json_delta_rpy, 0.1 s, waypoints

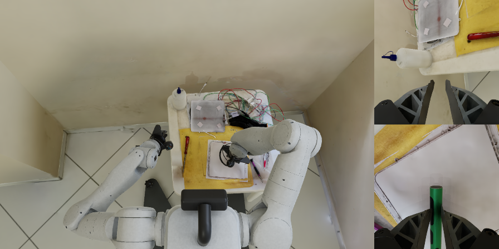R 339 -184 56, 0 0 -100, 54 84 0, 16. L 436 156 194, 69 -24 -68, -70 2 -72, 21. Camera -14 34 1295, 41 1 -91, 1 -100 -1

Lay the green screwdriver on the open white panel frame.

{"right": {"position": {"x": -17.1, "y": 15.5, "z": -7.3}, "rotation": {"roll": 0.2, "pitch": 0.3, "yaw": 14.2}, "grip": 0.00}, "left": {"position": {"x": 0.6, "y": -0.1, "z": -0.1}, "rotation": {"roll": 0.0, "pitch": -0.5, "yaw": 0.0}, "grip": 0.26}}
